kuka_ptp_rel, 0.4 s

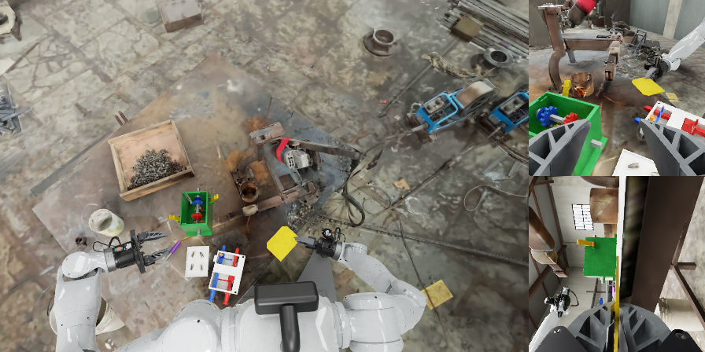R joints -86 -49 39 -61 93 28 64, 291 -105 2, 35 94 0, 0 0 -100, 3. L joints 158 -23 -141 -87 -58 -19 -82, 262 376 220, 33 -86 -38, -93 -36 0, 44. Camera 51 39 1213, 41 -2 -91, -5 -100 -1

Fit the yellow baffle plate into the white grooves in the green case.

R: PTP_REL {A1 -1.18, A2 4.20, A3 1.50, A4 -11.06, A5 6.21, A6 7.43, A7 -9.87}
R: GRIP(0.0)
L: GRIP(45.3)
